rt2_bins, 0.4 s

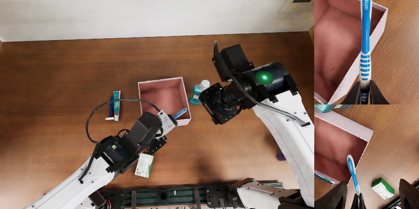R 258 -140 245, 9 19 -98, -85 -49 -18, 52. L 229 10 152, 44 -44 -78, -80 -59 -12, 10. Camera 66 22 794, 37 -1 -93, -4 -100 -1

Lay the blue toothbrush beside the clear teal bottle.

0 130 130 116 128 130 126 121 126 117 127 130 126 117 255
